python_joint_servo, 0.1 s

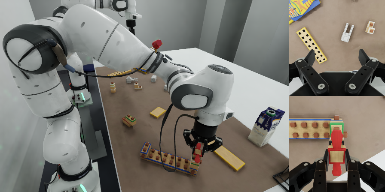R joints -2 -5 -19 -128 -3 124 -69, 474 -594 139, -1 -1 -100, 77 -64 0, 31. L joints 8 -15 -11 -106 -2 94 7, 487 397 354, 3 1 -100, -11 -99 -1, 88. Camera 146 -903 647, 28 80 -53, 95 -33 0
right.servo_j([-0.040, -0.081, -0.339, -2.235, -0.056, 2.156, -1.204])
right.gripper.move(0.031)
left.servo_j([0.138, -0.256, -0.196, -1.855, -0.043, 1.645, 0.120])
left.gripper.move(0.088)

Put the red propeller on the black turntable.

right.servo_j([-0.039, -0.078, -0.340, -2.247, -0.048, 2.178, -1.204])
right.gripper.move(0.000)
